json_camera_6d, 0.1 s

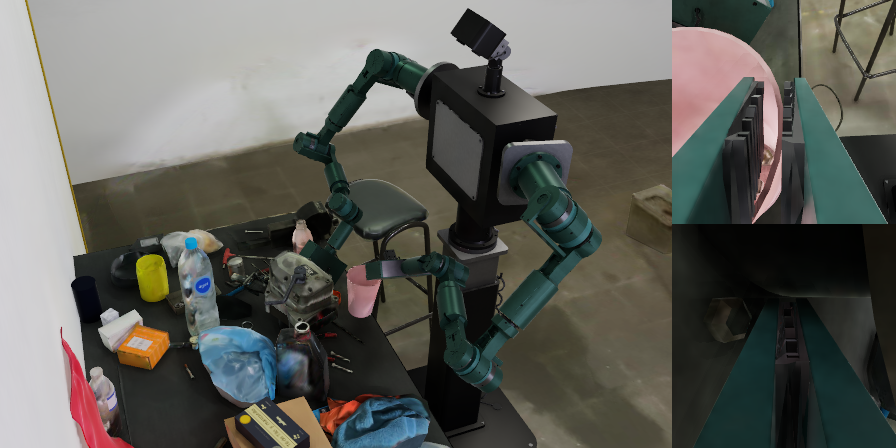R -113 218 2105, -56 83 -4, -58 -43 -69, 0. L 117 134 1977, -38 15 91, 92 -4 39, 8. Camera 1391, 0 -83 -56
{"right": {"position": [-0.113, 0.218, 2.105], "rotation": [0.591, 0.364, -0.720, -0.579, -0.431, -0.693], "gripper": 0.000}, "left": {"position": [0.117, 0.134, 1.977], "rotation": [-0.089, -0.989, 0.120, 0.922, -0.036, 0.386], "gripper": 0.008}}

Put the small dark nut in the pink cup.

{"right": {"position": [-0.113, 0.221, 2.108], "rotation": [0.595, 0.365, -0.716, -0.575, -0.429, -0.697], "gripper": 0.000}, "left": {"position": [0.117, 0.134, 1.977], "rotation": [-0.090, -0.989, 0.121, 0.922, -0.037, 0.386], "gripper": 0.003}}
